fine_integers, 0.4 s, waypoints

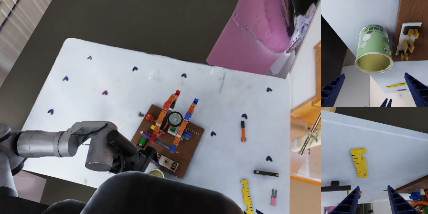R 136 -349 79, 50 24 -83, -30 95 9, 46. L 178 36 121, -11 -41 -91, 96 -27 1, 98. Camera 140 -12 915, 36 8 -93, 23 -97 0
13581,-34878,7930,-3625,25462,2380,4606,17783,3634,12080,22596,17057,-4969,9845

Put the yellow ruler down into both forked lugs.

11504,-37625,6391,-3450,25984,1006,4626,17504,3093,10766,22547,17165,-5038,9928
